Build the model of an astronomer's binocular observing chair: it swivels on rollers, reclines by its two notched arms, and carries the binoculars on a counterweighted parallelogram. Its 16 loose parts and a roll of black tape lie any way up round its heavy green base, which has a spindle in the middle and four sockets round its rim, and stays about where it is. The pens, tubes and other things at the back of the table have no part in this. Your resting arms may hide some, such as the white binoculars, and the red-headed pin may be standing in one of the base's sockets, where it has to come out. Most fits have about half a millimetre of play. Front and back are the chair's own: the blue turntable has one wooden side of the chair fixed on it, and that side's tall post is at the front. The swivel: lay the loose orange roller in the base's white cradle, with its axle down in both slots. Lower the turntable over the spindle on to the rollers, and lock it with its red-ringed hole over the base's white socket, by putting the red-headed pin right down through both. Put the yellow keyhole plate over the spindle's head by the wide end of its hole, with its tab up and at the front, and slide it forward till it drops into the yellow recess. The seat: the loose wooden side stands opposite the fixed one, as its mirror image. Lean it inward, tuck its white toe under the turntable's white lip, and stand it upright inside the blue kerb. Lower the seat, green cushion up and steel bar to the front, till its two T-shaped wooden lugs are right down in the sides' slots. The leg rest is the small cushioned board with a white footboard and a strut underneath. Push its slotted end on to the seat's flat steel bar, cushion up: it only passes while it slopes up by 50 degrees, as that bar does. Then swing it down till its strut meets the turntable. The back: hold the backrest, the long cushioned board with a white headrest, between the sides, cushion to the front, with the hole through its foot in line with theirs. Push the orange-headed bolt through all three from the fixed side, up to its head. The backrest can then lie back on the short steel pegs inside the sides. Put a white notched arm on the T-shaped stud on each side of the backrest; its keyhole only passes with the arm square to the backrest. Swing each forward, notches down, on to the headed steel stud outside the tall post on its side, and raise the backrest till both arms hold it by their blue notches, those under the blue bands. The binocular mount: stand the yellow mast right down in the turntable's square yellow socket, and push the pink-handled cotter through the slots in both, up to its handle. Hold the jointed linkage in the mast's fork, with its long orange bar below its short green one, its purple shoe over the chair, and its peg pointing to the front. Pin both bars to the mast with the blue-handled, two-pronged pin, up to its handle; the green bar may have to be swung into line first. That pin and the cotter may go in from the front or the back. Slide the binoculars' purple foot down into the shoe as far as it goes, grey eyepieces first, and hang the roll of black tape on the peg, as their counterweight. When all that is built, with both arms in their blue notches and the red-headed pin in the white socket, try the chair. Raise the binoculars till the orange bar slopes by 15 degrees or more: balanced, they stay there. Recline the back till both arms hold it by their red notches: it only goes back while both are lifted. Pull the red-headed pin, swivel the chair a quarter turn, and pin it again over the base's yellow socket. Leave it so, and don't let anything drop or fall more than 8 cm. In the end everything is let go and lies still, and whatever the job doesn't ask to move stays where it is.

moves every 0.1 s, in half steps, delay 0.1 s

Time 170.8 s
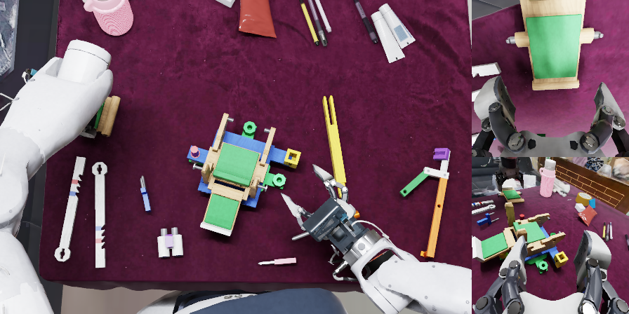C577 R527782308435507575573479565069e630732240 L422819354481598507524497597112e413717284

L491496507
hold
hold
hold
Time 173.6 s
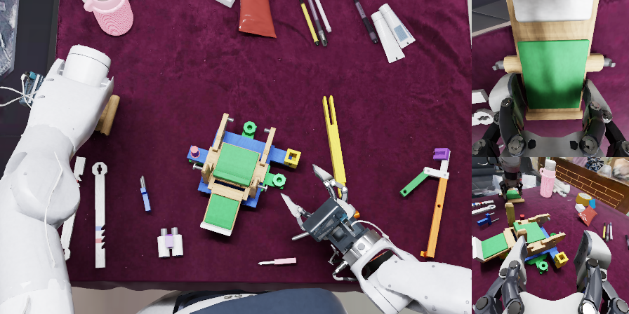C577 R527782308435507575573479565069e630732240 L417830357477597508523498597083e427724287

L502502498
hold
hold
hold
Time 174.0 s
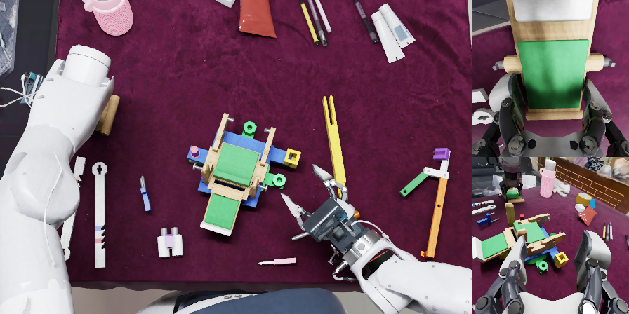C577 R527782308435507575573479565069e630732240 L417830357478597508523497597083e427723287

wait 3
L500490496
L499478492
L501462490
L501452492502500500460
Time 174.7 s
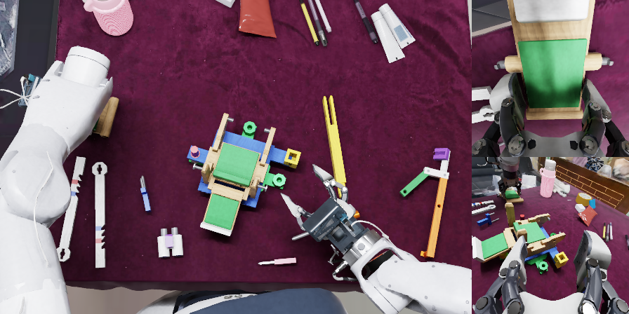C577 R527782308435507575573479565069e630732240 L417828355477597507523498597076e424720287

L504468496500502498460
L504488500500502498460e500480504
L500500500500500500462
L500500500500500500475
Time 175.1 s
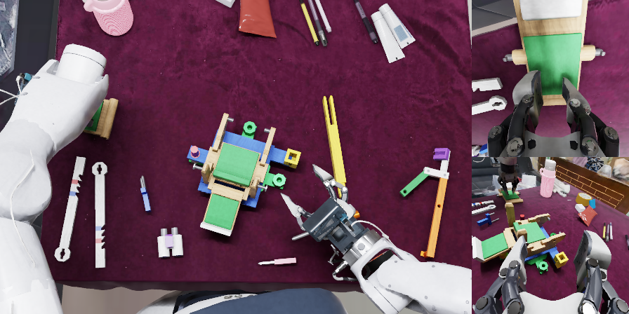C577 R527782308435507575573479565069e630732240 L417823354478597507523498597007e420714287

L502500500500500498493
hold
L496498502
L496498502
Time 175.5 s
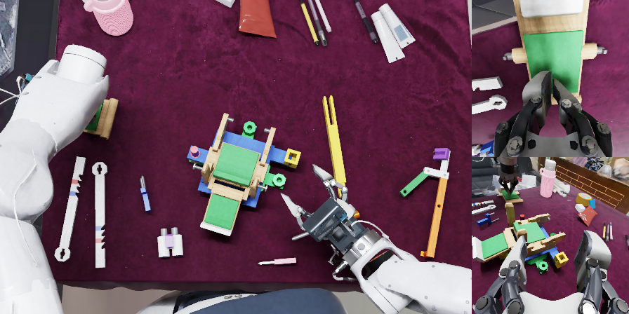C577 R527782308435507575573479565069e630732240 L418824354480598507524498597000e420714287

L496498502
L492482503504488498500
L488468501505478494500
L484468501511464485532
L482478499514452479532
L473482494516444475525
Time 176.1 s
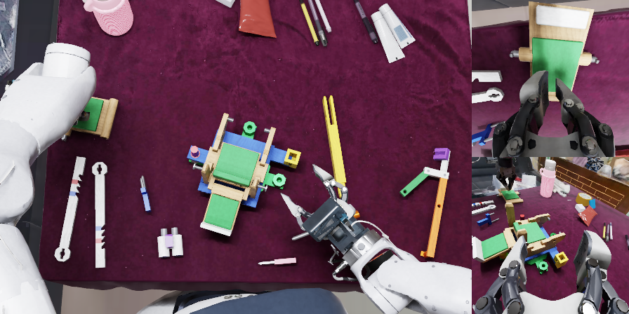C577 R527782308435507575573479565069e630732240 L415819353485598509503492600016e414711285

L474482496516440475507e445480470
L472482496516440475500e447484468
L470484496516442475500
L469484492516440475500
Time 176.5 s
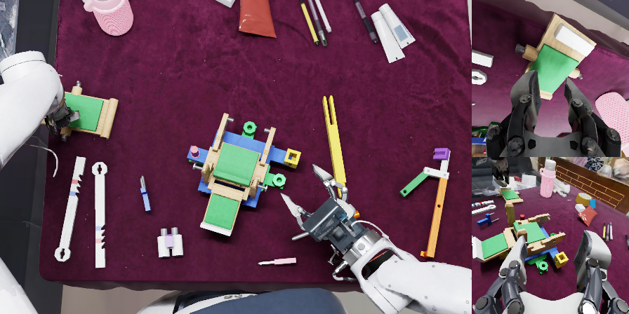C577 R527782308435507575573479565069e630732240 L407815353499598518453483587032e401708277

L473486492516438475500
L475490492514440473500e445518444
L471490492514440473500e447524440
L473490494516438473500
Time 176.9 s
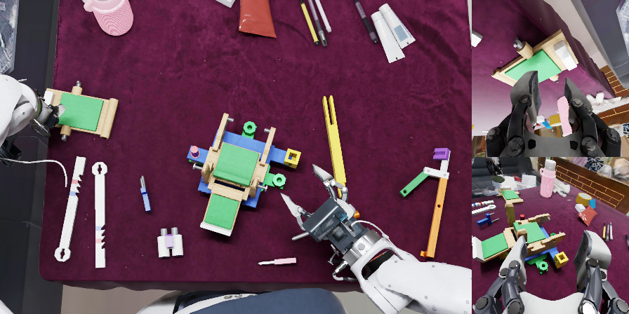C577 R527782308435507575573479565069e630732240 L401813352505595531418487555032e391710267

L476492496516440473500
L484510503514452477500
L489528509511462481500
L499522508505480490500
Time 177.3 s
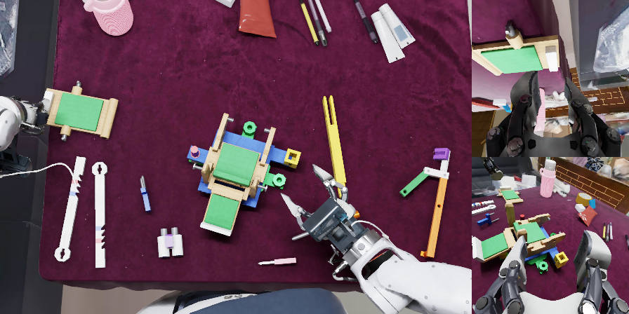C577 R527782308435507575573479565069e630732240 L396813352506591541403495525032e385715259

L502510504502494496500
L504500504
L504500502
hold
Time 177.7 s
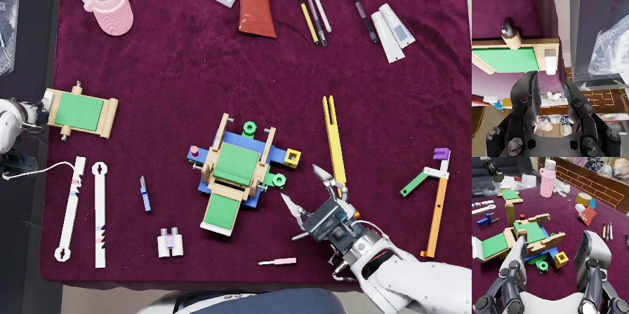C577 R527782308435507575573479565069e630732240 L396815353506590543402498519032e385719258

hold
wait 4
L502518506
L503534512
L503528508
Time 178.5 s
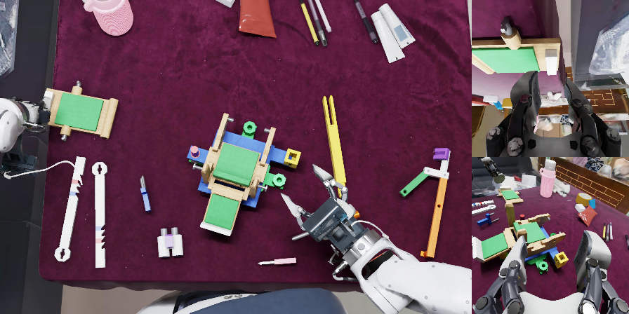C577 R527782308435507575573479565069e630732240 L397817354507590543402498520032e386721258

L498524504
L499522508e516536501
L500526506e516542499
L502520506
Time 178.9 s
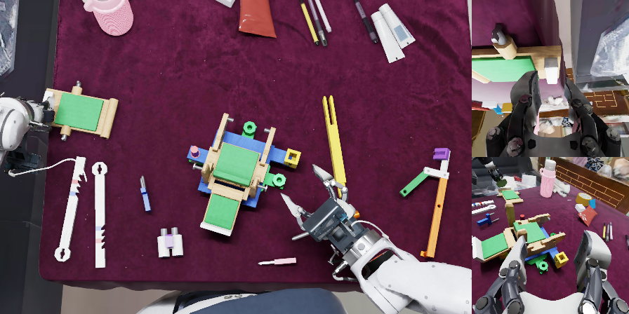C577 R527782308435507575573479565069e630732240 L397821356506590543402497520032e389725261

L500512506
L500510506
L500510506e512526499
L498512506e514530497
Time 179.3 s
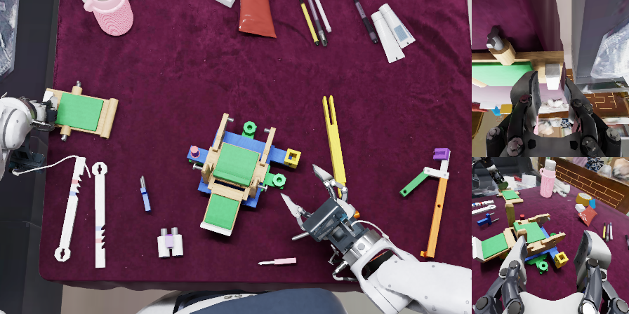C577 R527782308435507575573479565069e630732240 L397824357507590543402498520032e391729261

L502510504
L500506504
L500504502498500500468
L500502500498502500468e506510498
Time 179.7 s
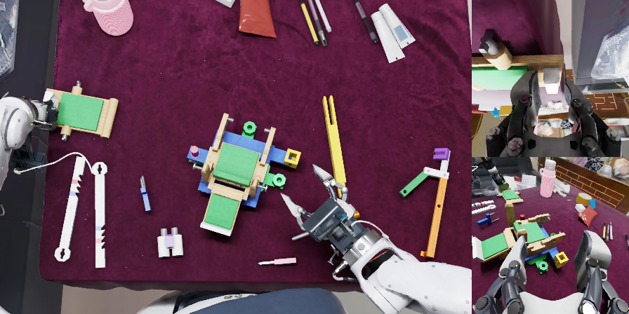C577 R527782308435507575573479565069e630732240 L397826358507590543402498520026e393733261

L498498502500500500480e502508496
L500498502502498498482
L500498502500500500482
L500498502500500500482
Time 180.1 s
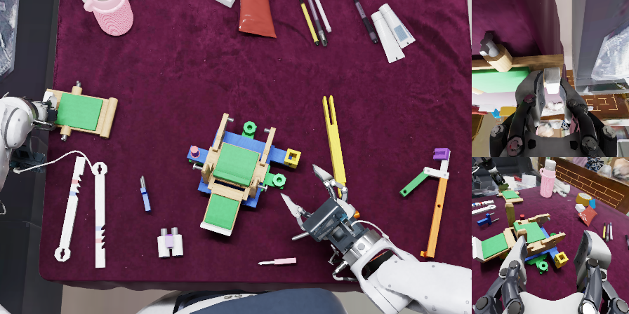C577 R527782308435507575573479565069e630732240 L397826357507590542402498520019e393734261

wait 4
L502486502
L504474502
L518458503
L532450501
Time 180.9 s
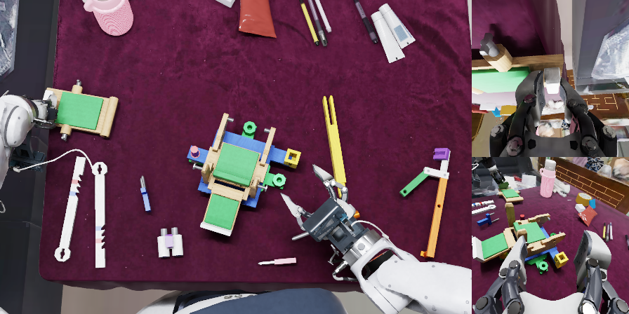C577 R527782308435507575573479565069e630732240 L398823357507591542402498520019e392733260

L528466502e491502485
L512486501e497510490
L502502496
L504502496
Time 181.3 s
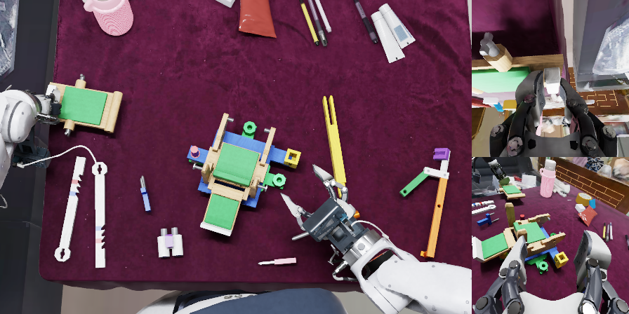C577 R527782308435507575573479565069e630732240 L401818358507590543402498520019e391732258

hold
hold
hold
hold
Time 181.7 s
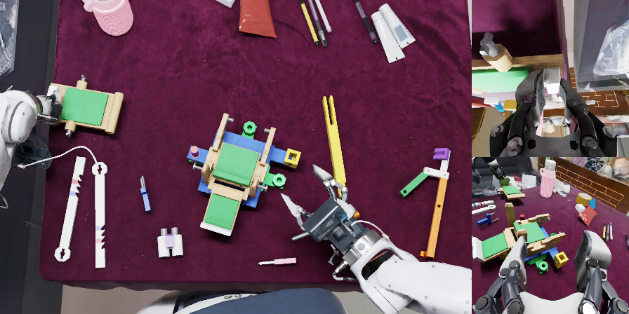C577 R527782308435507575573479565069e631731239 L402818358507590542402498520019e390732258

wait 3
R519498482496502502469 L518482501502506500490
R537496465494504504469 L538466501504512502490
R543504481479516516480 L567452507506524504490
R535508505466526527500 L583446509510532505490
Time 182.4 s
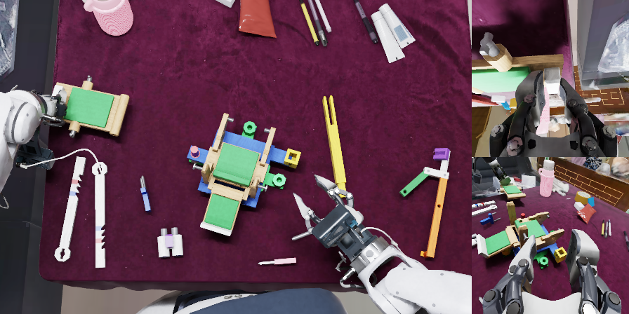C577 R531781305437507577576484563041e632730235 L407814357509590543403497526019e389731257

R524504524461530533500 L599442508513540507490
R523504532457532536500 L605442506513544507490
R519502535457532538500 L609440507513546507490
R515500537459532537500 L607440509513546507490
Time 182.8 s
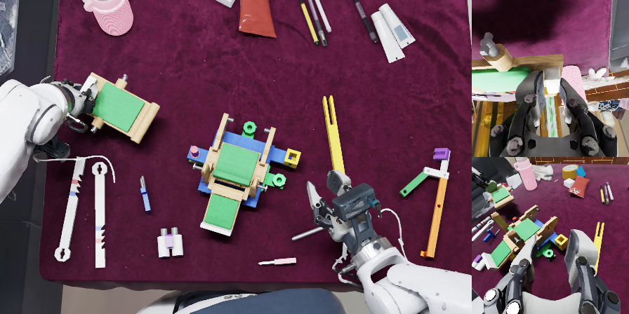C577 R538784310453520586588521543039e633730234 L426803359517587546415490551019e389728258

R515502533457534536500 L613444509513546507490
R519504531457534534500 L615446509513546507490
R522508520454532530500 L617452507513548507490
R525514516452532526500 L617454509513548507490
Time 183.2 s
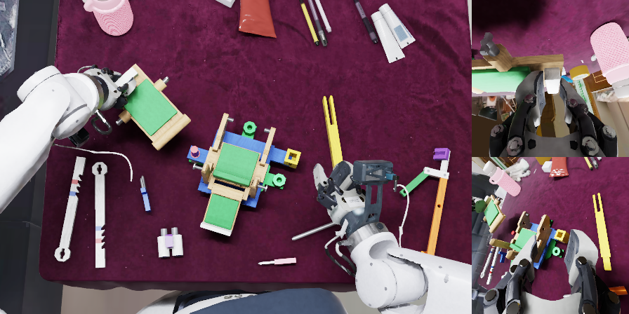C577 R543788317469543585584555503039e632731236 L450792360529584546440479577019e393726264

R527516508452532522500e498506498 L619462508513548507490
R530520502449532520500e498506500 L621466508515550507490
R531528487445530516500 L619474508515550507490
R537530485445530512500 L619478508513548507490
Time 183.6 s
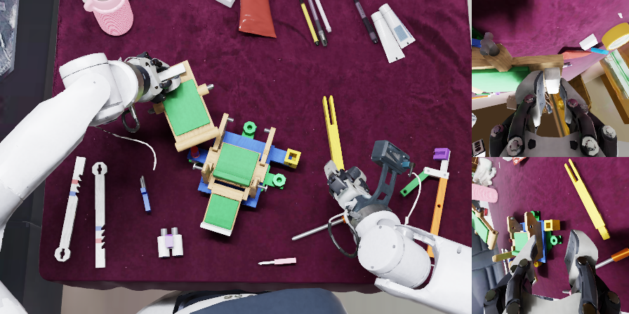C577 R548793315478567570573560466039e632731236 L471786361539582542467470589019e400726271

R539532483447528510500 L621484508513548509490
R542538479445526508500 L621488508515550509490
R544542472442526507500 L621492508515550509490
R546542474442528507500 L617494509513548509490e590464551
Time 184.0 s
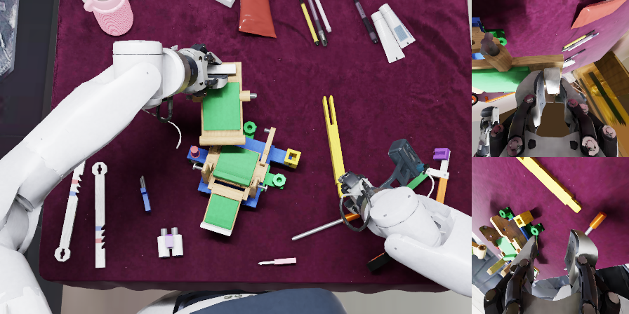C577 R555802308482590539558542430039e631730239 L495783362548581534502460592019e413725281

R544546472442526507500 L595512508511538507490e582466542
R544550472440526507500 L565530511509530507490
R534560475452522504500 L527528506504514506490
R533566485466516499500 L508510503
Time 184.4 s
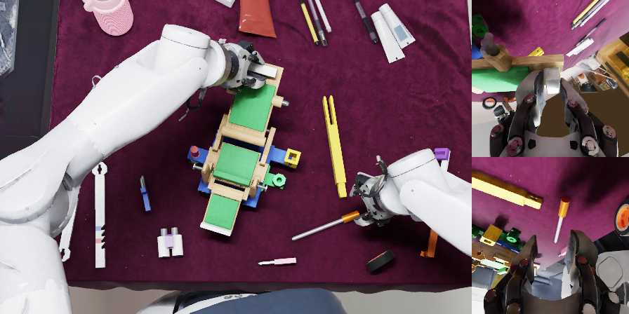C577 R562812301480598502542511410039e629728245 L512786363553580526526455585019e427721288

R515544487482508499500 L498500504
R510516495494502498500 Le502486504
Le502486504
L498498502
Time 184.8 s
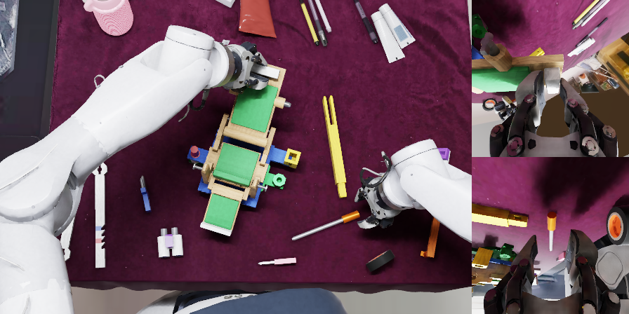C577 R564819299480598492538500407039e627726250 L513786363553581526527454585019e428720288

hold
hold
hold
hold
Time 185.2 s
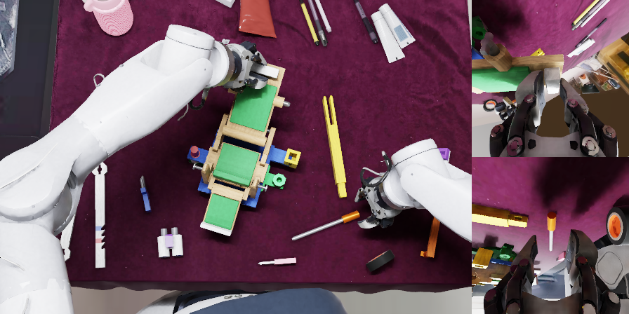C577 R565819299480598492538500407039e627726250 L513786363553581527527454585019e428720288

hold
hold
hold
R498516500500502500500
R494532498502504500500
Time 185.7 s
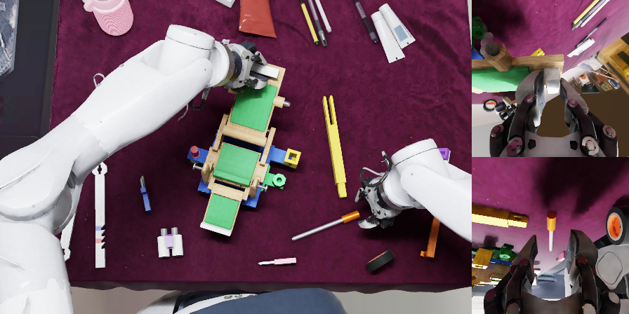C577 R565820299480598492537500407039e627727250 L513786363553581527527454585019e428719288

R496528494
R495524492
R496524498e491490519
R494524496e492488523
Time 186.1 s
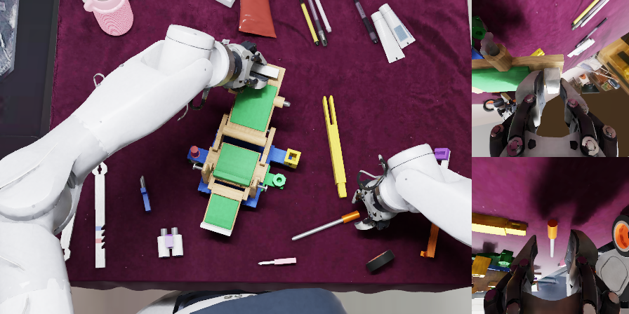C577 R563826299479597493536501407039e626728251 L513786363553581527527454585019e428719289

R500518498
R500512500
R498512500
R498514498
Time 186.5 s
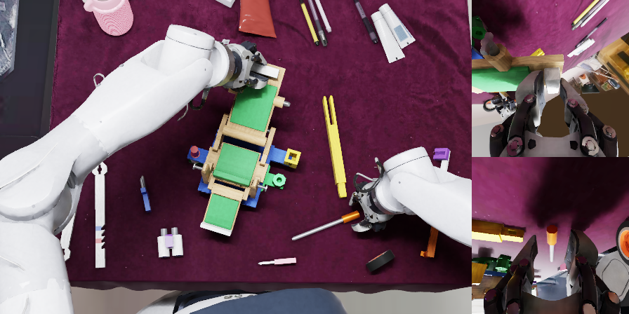C577 R563828299480598493536501407039e625727254 L513786363553581527527454585019e428719289

R498514496e491488517
R498512498e491484519
R500508500
R500504500500500500461
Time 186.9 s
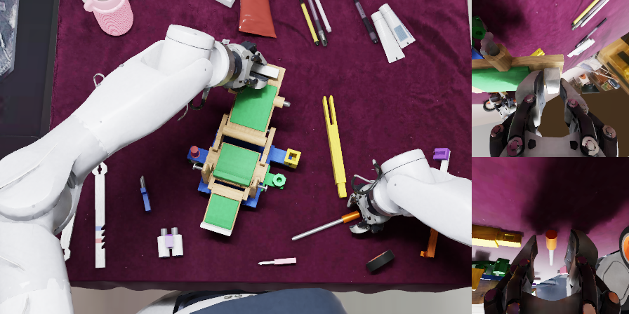C577 R562830298480598493536501407039e624725256 L513786363553581527527454585019e428719289

R500502500500500500461
R500500500500500500474
R500500500500500500486
R500500500500502500486
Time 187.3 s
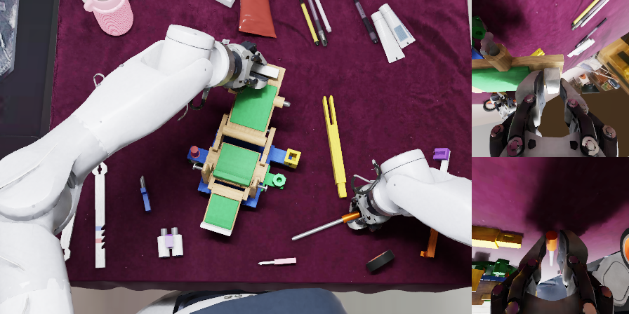C577 R562831298479598493536501407014e624725256 L513786363553581527527454585019e428719289

R500500500500502500486
hold
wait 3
R500470502
R498440504500504500490
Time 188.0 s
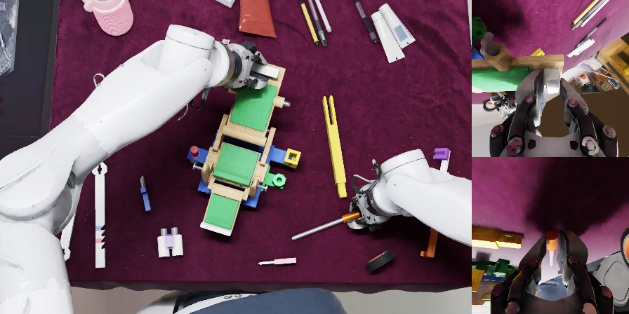C577 R563829298480598492535500406014e624724256 L513786363553581527527454585019e428719289

R489430537500530502490
R483436564500554504490
R482446580502566504490
R481454584500570504490
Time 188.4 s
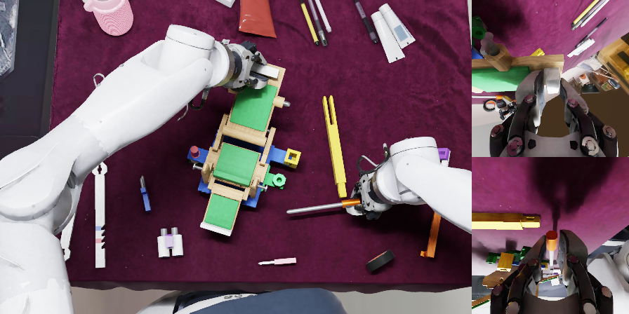C577 R561818305477597497508499400014e625721256 L513786363553581527527454585019e428719289

R464466573500556502490
R451472566502542502490
R463484537502520502490
R487494515
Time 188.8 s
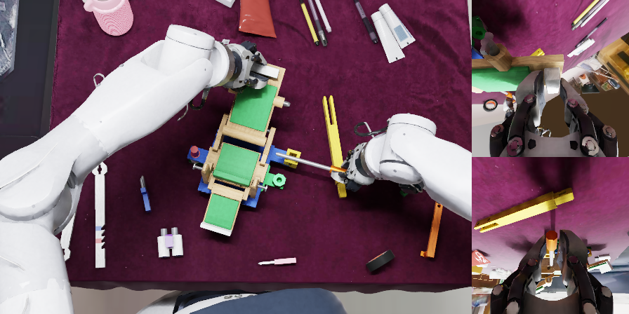C577 R554812318476597506472499404014e621720261 L513786363553581527527454585019e428719288

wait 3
L498500500
hold
L498502500
L500504500
L500506500e504486504
L500508500e504484506
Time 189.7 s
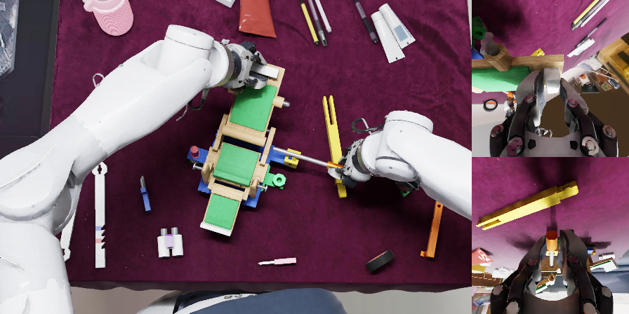C577 R553812319476597507471499404014e621720262 L513786363553580527527454585019e428719289

L496510502
L498510502
L500512500
L502516498
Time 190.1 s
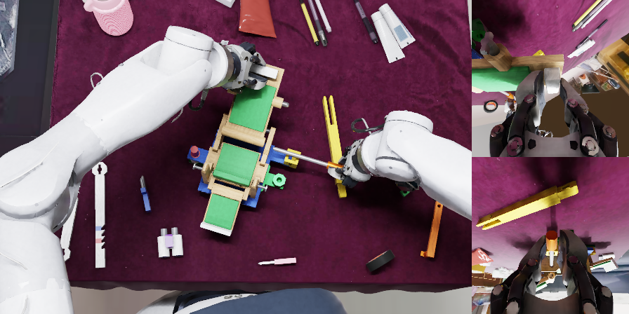C577 R553812319476597507471499404014e621720262 L513788364553580527527454584019e429717289

L500520498
L500520498e508496503
L500518500e508494503
L498516500
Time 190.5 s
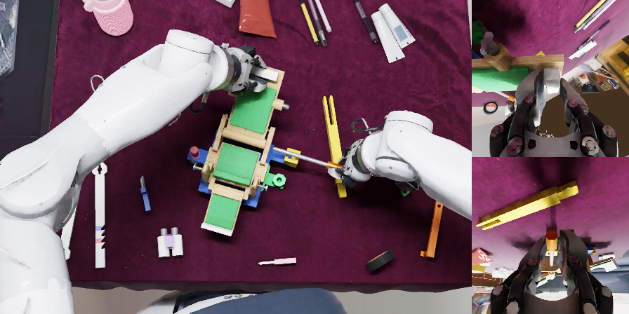C577 R553812319476597507471499404014e621720262 L513791363553580527527454585019e430718289

L498514500
L498516500
L500514500
L500510500
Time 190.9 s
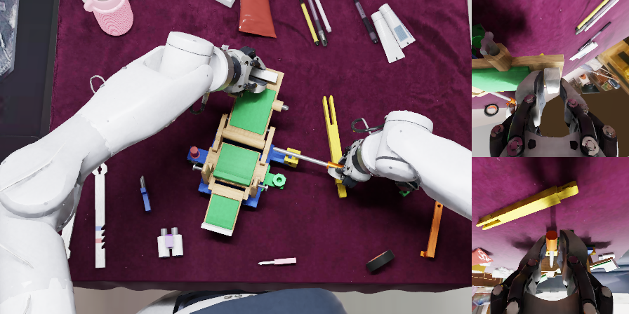C577 R553812319476597507471499404014e621720262 L513793364553580527527454584019e430718289

L500506498
L498506498
L500504498
L500504498
L498504498
hold
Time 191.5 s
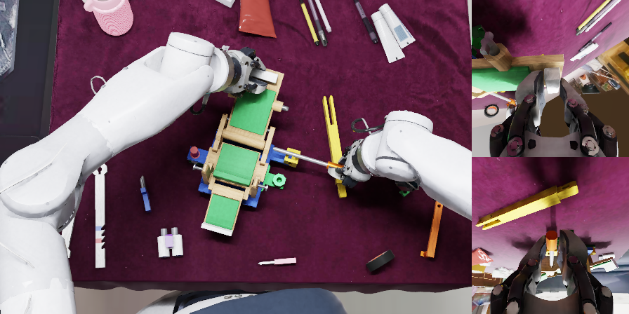C577 R553812319476597507471499404014e621720262 L513793364553581527527454585019e431718289

hold
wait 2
L498500500500498498490
hold
hold
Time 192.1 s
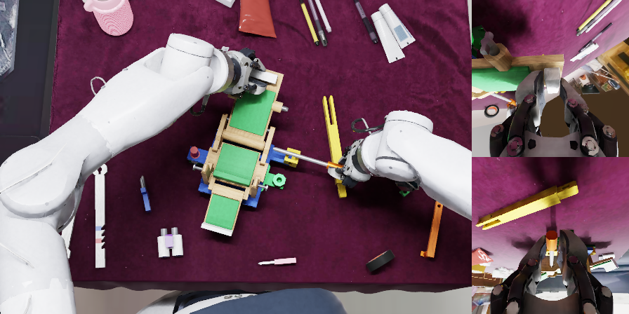C577 R553812319476597507471499404014e621720262 L512794363553580527527454585019e430718289

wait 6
R502498500
hold
R500498502
R498498502
R496500502
R494500502
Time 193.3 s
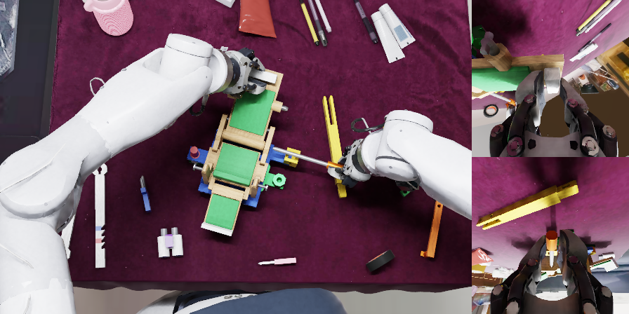C577 R553812319476597507471499404014e620720262 L512793363553580527526454585019e430719289

R494500504e498516500
R492500503e498518500
R488500503
R488502503
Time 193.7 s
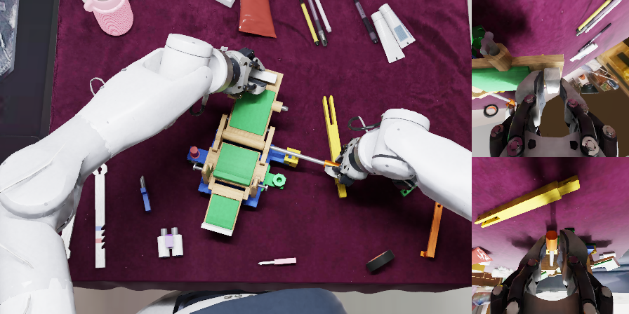C577 R551812320476597507471499404014e620722263 L512793363553580527526454585019e430719289

R488502505
R488500503
R486500503
R486500503e494518502
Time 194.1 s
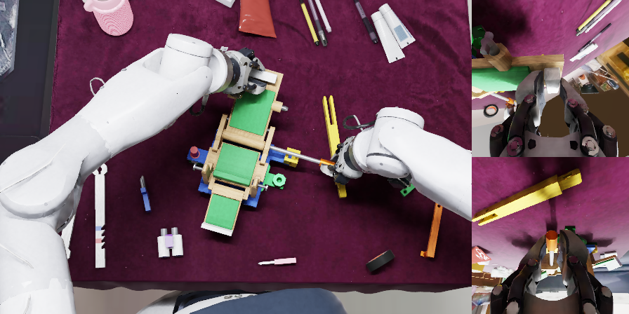C577 R549812321476597507471500404014e619723264 L512793363553580527526454585019e430719289

R486500503e494522502
R486502503
R486502505
R484500505
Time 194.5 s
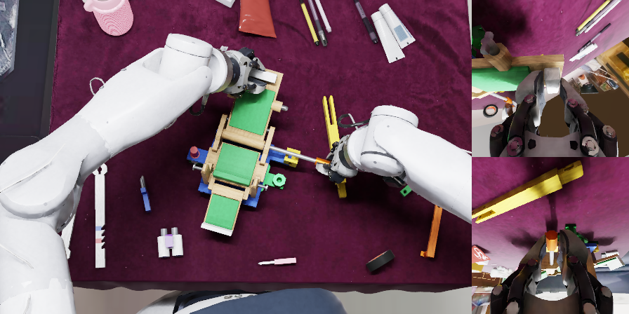C577 R547812321476597507471499404014e617725265 L512793364553580527526454585019e430719289

R486500503
R486500503
R486502503e492518503
R486502503e492522503
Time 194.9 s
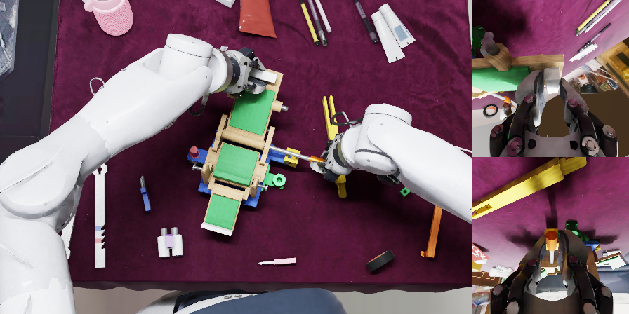C577 R544811322476597507471500404014e616726266 L512793364553580527526454585019e430719289

R486502503
R484500503
R484500503
R486500503
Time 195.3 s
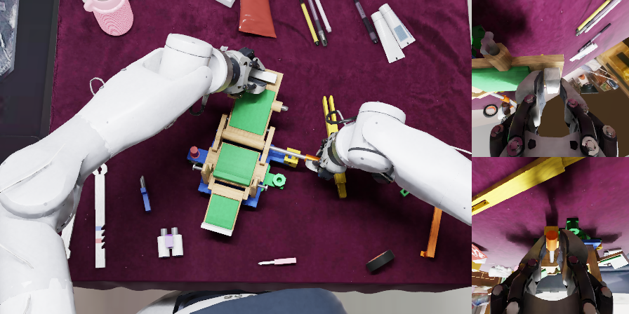C577 R542812323476597507471500404014e614728267 L512793364553580527526454585019e430719289

R486500503
R484500503e490520503
R486500503e490522501
R484502503
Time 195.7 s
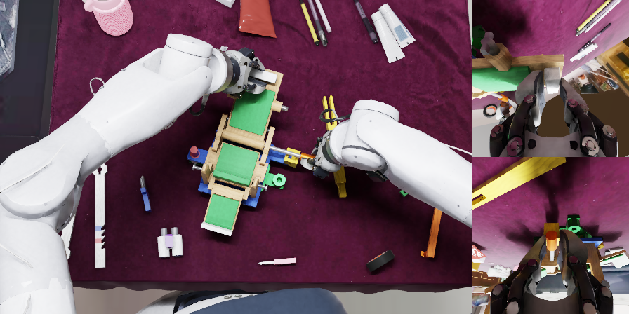C577 R539811324476597507471500404014e612730268 L512793364553580527526454585019e430719289

R484502503
R484500503
R486500503
R484500503
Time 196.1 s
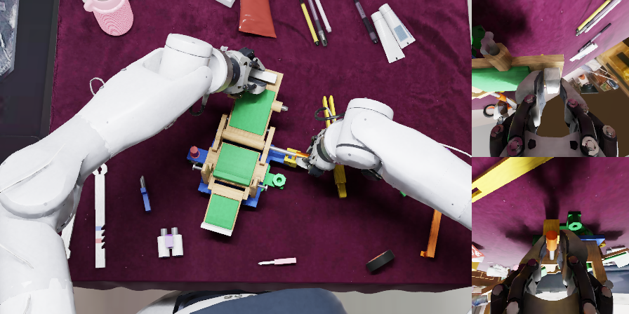C577 R537812325476597507471500404014e611732269 L512793364553580527526454585019e430719289

R484500503e488520501
R484500503e488522501
R482500503
R482500503
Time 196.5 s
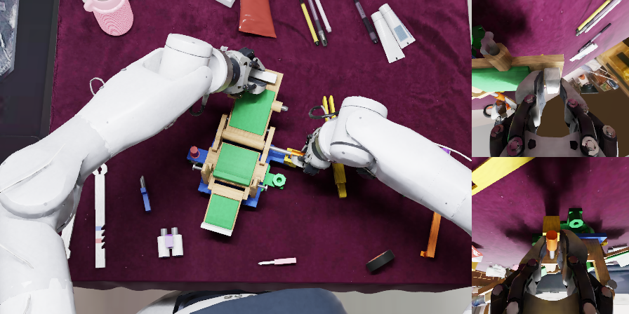C577 R535812325476597507471500404014e609734270 L512793364553580527526454585019e430719289

R484500503
R482500503
R484500503
R482500503e486518501
